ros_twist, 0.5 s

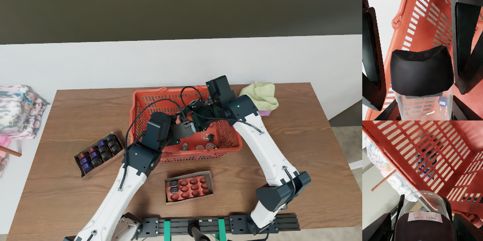R 360 41 319, 10 78 -61, -65 -42 -64, 55. L 358 64 301, 73 -39 -57, -68 -33 -65, 41. Camera 46 59 916, 46 -2 -89, -3 -100 0

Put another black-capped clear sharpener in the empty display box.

right_twist: {linear: {x: 0.000, y: 0.001, z: 0.001}, angular: {x: -0.01, y: 0.00, z: 0.01}}
right_gripper: {position: 0.035}
left_twist: {linear: {x: 0.000, y: -0.001, z: 0.000}, angular: {x: 0.00, y: 0.00, z: -0.01}}
left_gripper: {position: 0.035}
